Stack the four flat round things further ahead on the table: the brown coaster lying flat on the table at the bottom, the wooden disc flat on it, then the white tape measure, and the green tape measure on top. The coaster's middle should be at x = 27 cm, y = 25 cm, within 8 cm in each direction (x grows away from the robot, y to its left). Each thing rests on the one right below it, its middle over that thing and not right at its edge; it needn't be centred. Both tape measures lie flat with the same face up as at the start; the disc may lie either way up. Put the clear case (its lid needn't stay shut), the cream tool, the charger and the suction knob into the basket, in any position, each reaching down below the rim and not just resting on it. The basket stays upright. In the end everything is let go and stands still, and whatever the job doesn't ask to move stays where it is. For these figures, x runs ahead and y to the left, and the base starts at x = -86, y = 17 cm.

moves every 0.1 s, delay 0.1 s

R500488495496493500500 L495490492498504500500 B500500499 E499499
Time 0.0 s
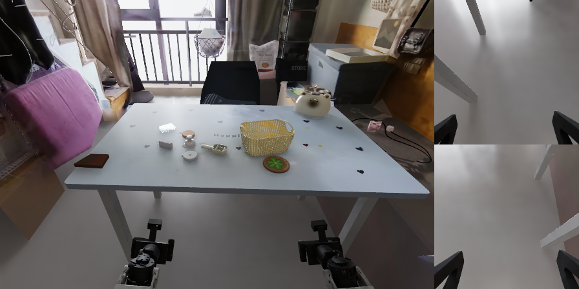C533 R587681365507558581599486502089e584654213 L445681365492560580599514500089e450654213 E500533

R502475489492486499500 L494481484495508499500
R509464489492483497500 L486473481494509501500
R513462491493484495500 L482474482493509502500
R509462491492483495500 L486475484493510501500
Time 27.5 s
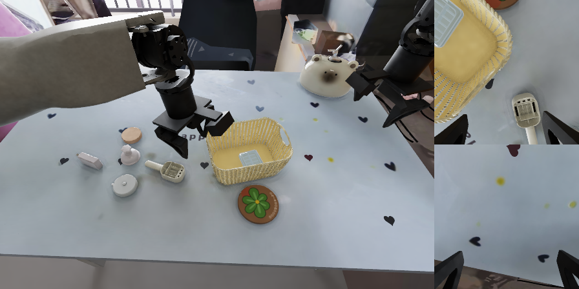C552 R592586340499600500472500596089e664552262 L490595323515598491446501416069e384545277 E500551

L478515493500489501500
L477519494499490502500
L482514497500491501500
L486511497500493501500
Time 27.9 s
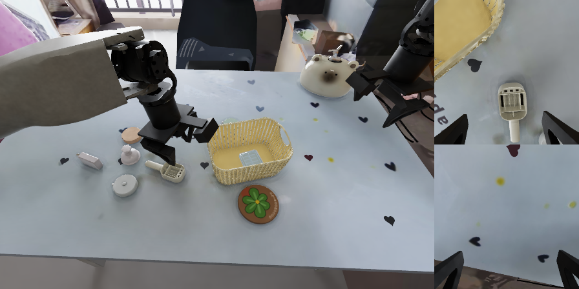C552 R592586340499600500472500596089e664552262 L481601320515599493458500409069e379549271 E500551

L487511498500494501500
L489509498501495501500
L491508498500496501500e495511492
L495505498e497510495
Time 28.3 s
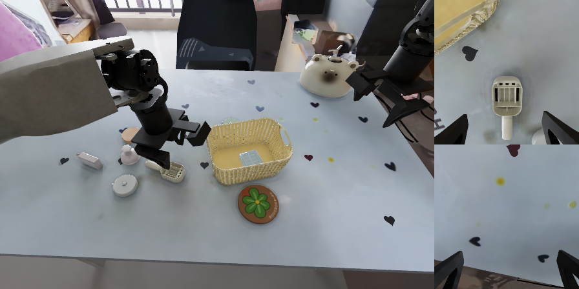C552 R592586340499600500472500596089e664552262 L477603320514599496465501406069e377550268 E500551

L498509498
L499511498
L499509499
L499510499
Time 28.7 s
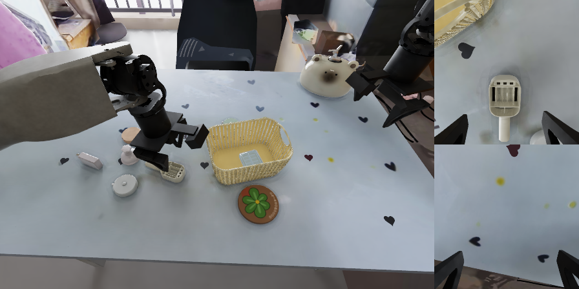C552 R592586340499600500472500596089e664552262 L477605320514599495465501406069e376552267 E500551

L499508500
L499504500
L500502500
hold
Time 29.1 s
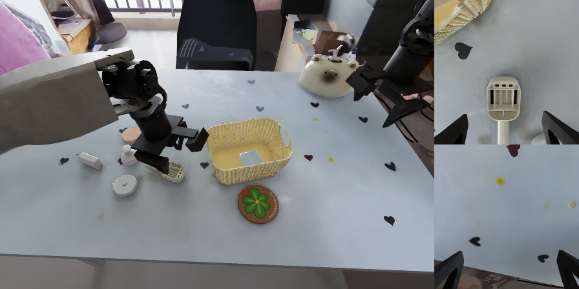C552 R592586340499600500472500596089e664552262 L477607320514599495466500406069e376554266 E500551

hold
L499502500
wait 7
L498512502500503500500
L496523503500506500500
L497531499499504500500
L499532499
L500522499e502519499
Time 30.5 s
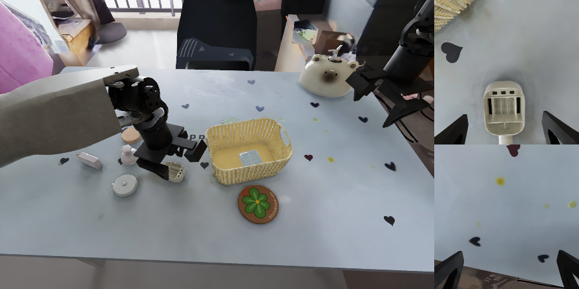C552 R592586340499600500472500596089e664552262 L476617320514599495461501408069e376557266 E500551

L500514500e502518499
L500511499
L500510498
L500505500
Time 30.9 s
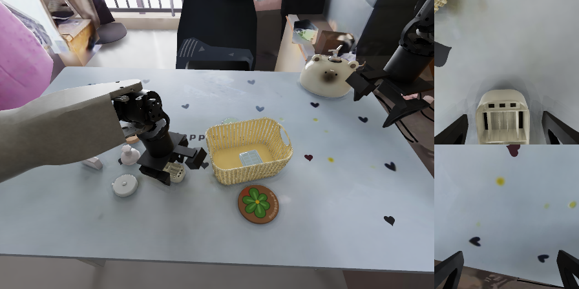C552 R592586340499600500472500596089e664552262 L475622319514599494461500408069e376561265 E500551

L500503501
L500501501500500500460
L500501501500500500460
L501500501500500500467
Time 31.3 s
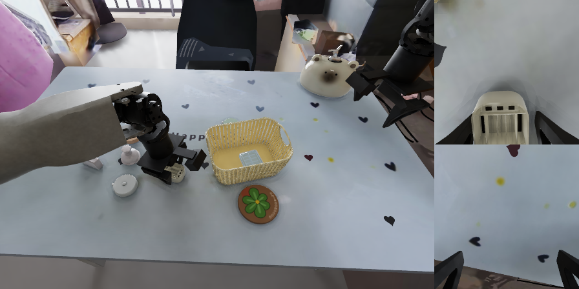C552 R592586340499600500472500596089e664552262 L475622320514599494461500408042e376562265 E500551

L501500501500500500481
L501500501500500500481
L501500501500500500481
L501494500
L500488500
L500472500
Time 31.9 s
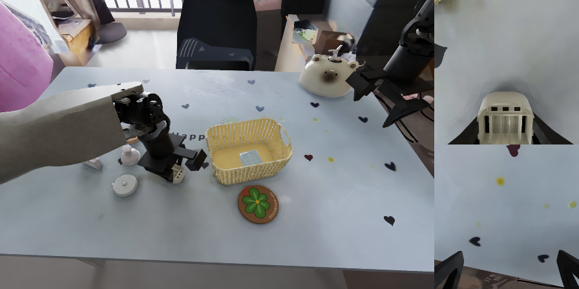C552 R592586340499600500472500596089e664552262 L475622319514599494461499408042e376561265 E500551

L500456502
L501447504
L500448503
L500451501
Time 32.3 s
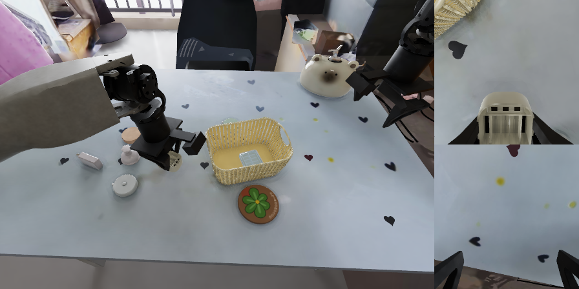C552 R592586340499600500472500596089e664552262 L475604320514599494461499408042e376555266 E500551

L500451500
L501469501
L501487502
hold
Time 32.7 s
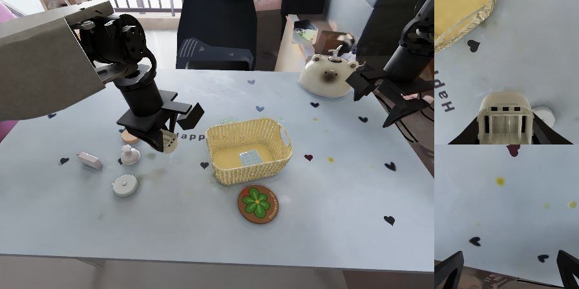C552 R592586340499600500472500596089e664552262 L475590321514599496461502408042e376550267 E500551

L499502498
hold
hold
hold
